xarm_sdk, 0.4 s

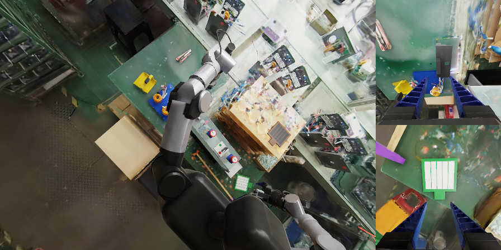R 299 -375 61, -13 20 -97, 86 50 -1, 62. L 473 401 195, -1 0 -100, -8 -100 0, 58. Camera 75 312 1058, 18 -4 -98, 71 -68 16
right.set_servo_cartesian([298.6, -374.8, 60.5, -179.5, -13.8, 120.0])
right.set_gripper_position(510)
left.set_servo_cartesian([472.8, 401.1, 195.4, 179.8, 0.3, -4.4])
left.set_gripper_position(477)

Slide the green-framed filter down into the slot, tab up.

right.set_servo_cartesian([300.1, -373.7, 47.8, -179.8, -13.9, 120.3])
right.set_gripper_position(511)
left.set_servo_cartesian([472.8, 401.1, 195.3, 179.8, 0.3, -4.4])
left.set_gripper_position(478)
